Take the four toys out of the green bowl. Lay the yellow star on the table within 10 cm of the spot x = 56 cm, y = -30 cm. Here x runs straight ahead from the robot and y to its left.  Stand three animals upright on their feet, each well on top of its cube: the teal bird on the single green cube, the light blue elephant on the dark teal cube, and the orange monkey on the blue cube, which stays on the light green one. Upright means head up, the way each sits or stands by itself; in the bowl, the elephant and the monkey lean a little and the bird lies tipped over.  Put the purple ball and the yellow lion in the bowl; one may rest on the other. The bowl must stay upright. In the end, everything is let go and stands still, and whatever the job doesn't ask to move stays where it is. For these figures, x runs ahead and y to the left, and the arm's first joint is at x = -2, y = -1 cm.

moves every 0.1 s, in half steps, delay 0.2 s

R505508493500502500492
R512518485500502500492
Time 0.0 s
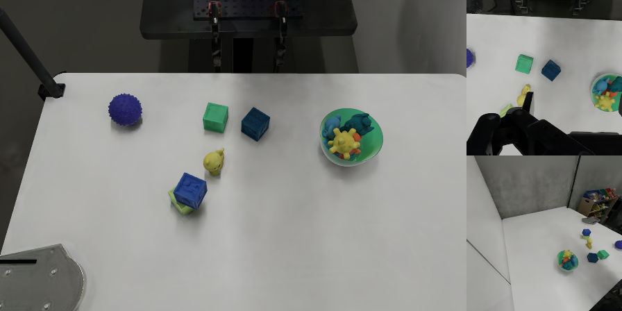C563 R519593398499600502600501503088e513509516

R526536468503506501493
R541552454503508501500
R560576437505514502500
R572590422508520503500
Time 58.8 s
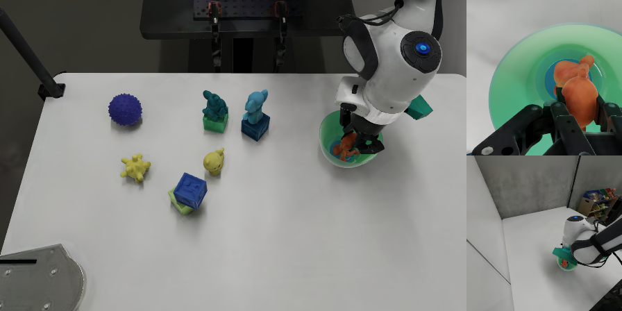C563 R572697358497600508545509411030e543544425

R496390509
R469380505499492503490
R442378501499484503490
R397392488497472504490
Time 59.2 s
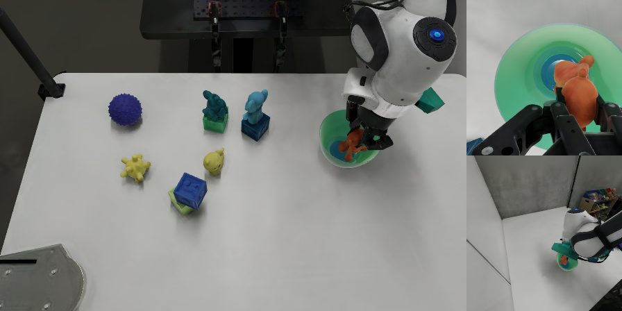C563 R573687356497600508545508411030e541539428

R362408477498464505490
R340426470498454505490
R334438467499448507490
R338446465499444507490
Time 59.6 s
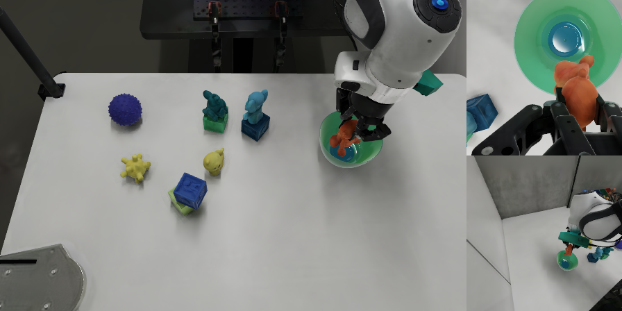C563 R560671351494600505556508418030e534530433

R344450464500440509490
R347454462502438508490
R349456461502436508490
R348460455503436510490
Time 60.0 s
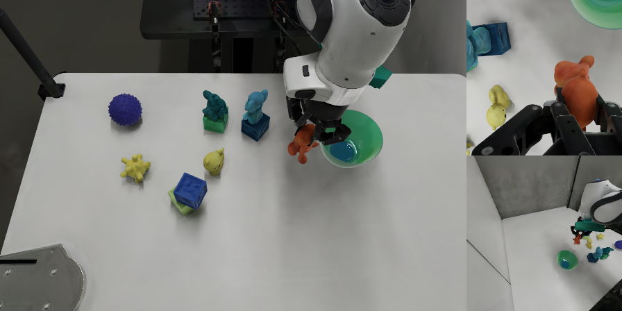C563 R535664343489599502576510436030e525526434

R347462448503438510490
R347468444503440510490
R348474441503444510490
R359486440503452510490
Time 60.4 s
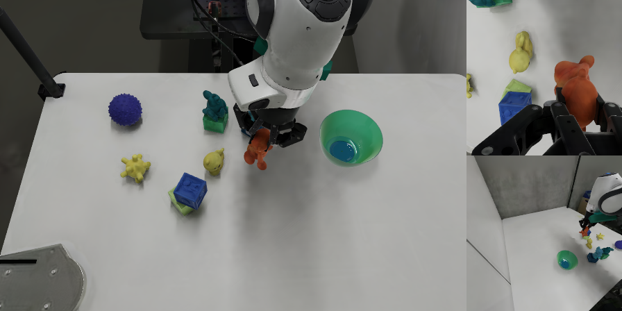C563 R510659336484599498591514462030e517525434

R370498441505458509490
R393512445504466507490
R408522449503474505490
R438530458502482504490
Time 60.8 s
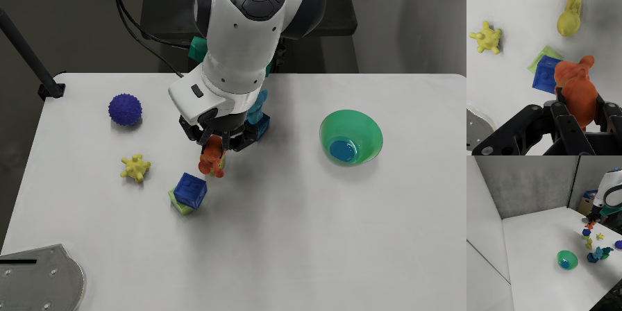C563 R488655330480598495597518483030e510527433

R460536467502488504490
R482528473501492502490
R494518476501494502490
R499508480
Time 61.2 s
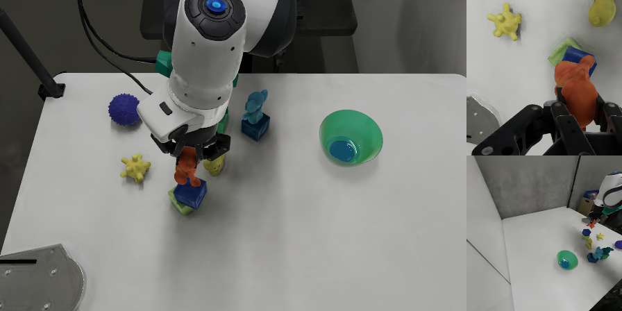C563 R478658326479598495598520491030e506531429

R500502482
R500502487
R501502488
R500504491
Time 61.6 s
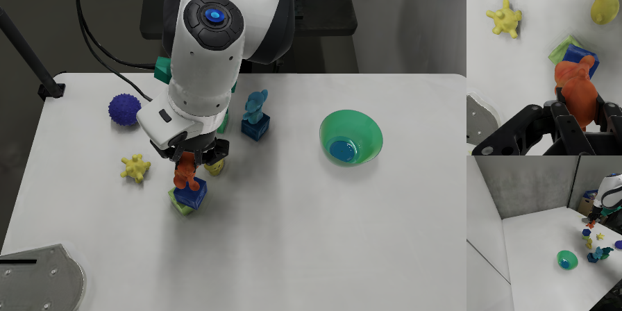C563 R477660325479598495598520492030e505533427

R501504493
R500502496
hold
hold
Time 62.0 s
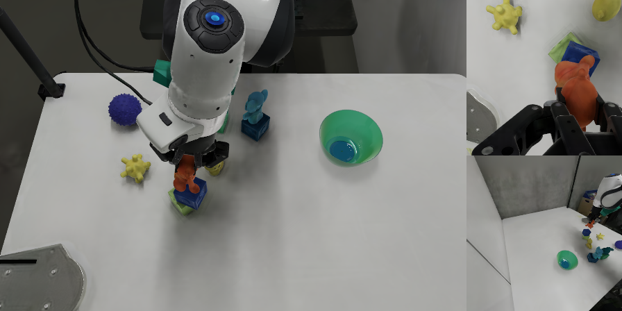C563 R477660324479598495598521493030e505533427

hold
hold
hold
hold
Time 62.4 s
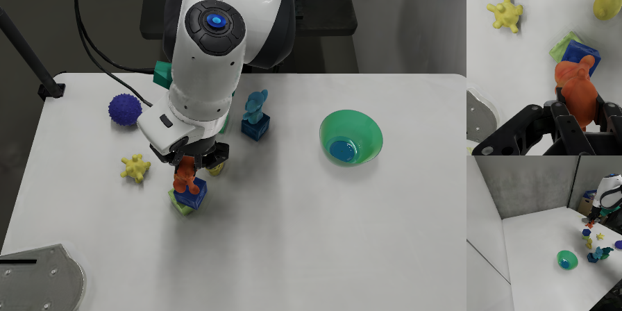C563 R477660323478597495598521494030e506534426

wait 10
R501504502
R500510500499500503490
R500512500
R497518499
R497524499498500505490
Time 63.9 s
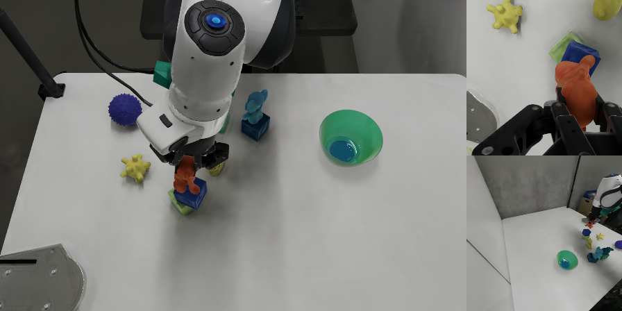C563 R477660323479598495598521493029e506534426

R495524498497500506490
R494526497497500506490
R494528497495500507490
R495524494495502507490
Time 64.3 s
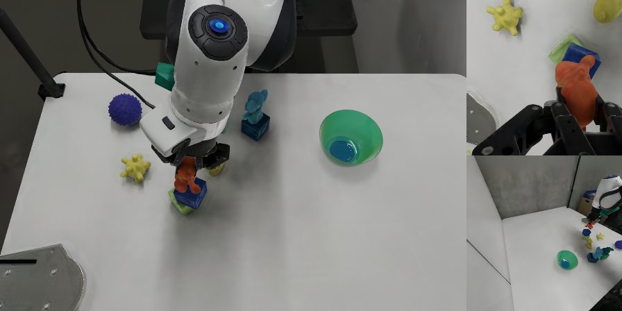C563 R477662324478597496597522494029e507535426

R494526492494502505490
R494526492494502505490
R493524490492502506490
R493526490492502506490
